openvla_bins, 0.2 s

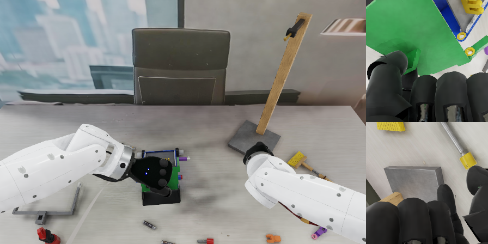R 255 155 739, 31 67 67, -12 73 -68, 24, tips -17 -131 192, -8 -161 191, -19 -117 104, -8 -115 99, 5 -116 88. L -68 196 651, 0 69 73, 99 -8 8, 3, tips -7 151 192, -7 156 185, -13 122 113, 1 121 103, 13 122 90. Camera 695, 0 -69 -73

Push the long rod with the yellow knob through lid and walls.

131 137 140 128 128 128 70 128 128 128 128 128 128 128 128 128 128 128 128 128 128 128 128 128 128 128 128 128 0 128 128 128 128 128 128 128 128 128 128 128 128 128 128 128
